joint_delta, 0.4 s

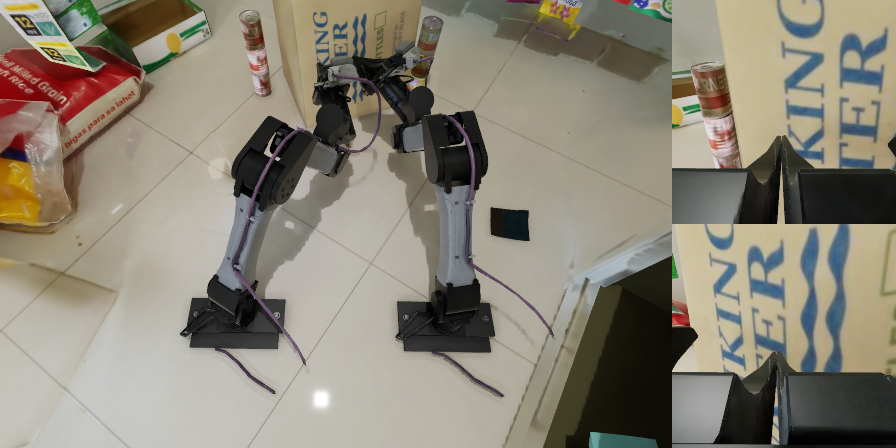R joints 10 136 82 87 -33 23, 570 -26 223, 60 66 45, 76 -65 -5, 0. L joints -31 128 72 87 -44 26, 533 61 231, 89 28 37, 32 -95 -4, 0. Camera -199 28 856, 45 -1 -89, 1 -100 2

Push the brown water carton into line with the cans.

R525506507491532467500 L528487477498518473500
